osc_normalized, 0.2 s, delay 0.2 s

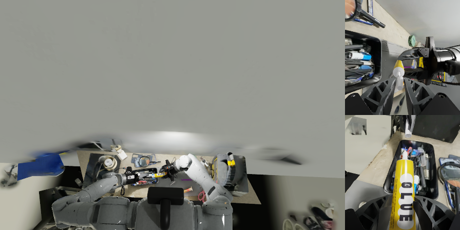R 283 57 85, -22 71 -67, 95 31 2, 32. L 256 151 142, 29 -82 -49, 12 -48 87, 11. Camera -27 -20 1485, 50 1 -87, 4 -100 1

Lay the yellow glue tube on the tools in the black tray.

[-0.002, -0.002, -0.002, 0.000, 0.000, 0.000, 1.00, 0.000, -0.018, -0.015, 0.000, 0.000, 0.000, 1.00]
